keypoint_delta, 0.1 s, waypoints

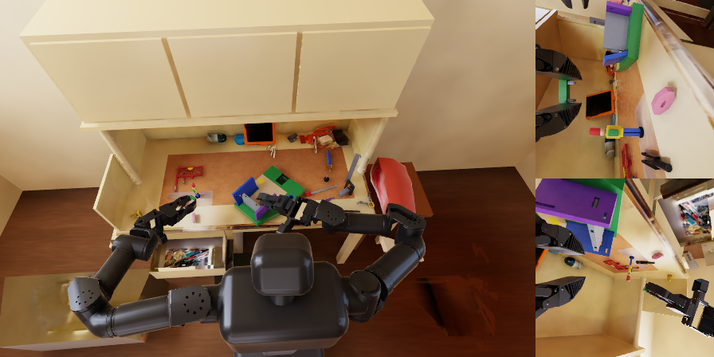R -43 1061 602, -80 37 47, -38 -92 7, 32. L -349 1104 620, 61 33 72, -78 8 62, 33. Camera 1249, -1 83 55, 100 1 0

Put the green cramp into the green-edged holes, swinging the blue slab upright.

R517509494469479460479485452 L531486521570521423506535453
